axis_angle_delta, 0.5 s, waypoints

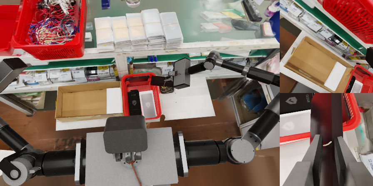R 442 -215 206, 16 58 -80, 98 -16 8, 10. L 360 432 538, 57 -1 -82, 50 -79 35, 82. Camera -33 -34 1250, 36 -2 -93, -7 -100 -1

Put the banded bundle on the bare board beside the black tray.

right position: -0.4 -20.1 -6.9; rotation: -0.04 0.57 -0.82 10.2; gripper: 0.0
left position: 0.0 0.0 0.0
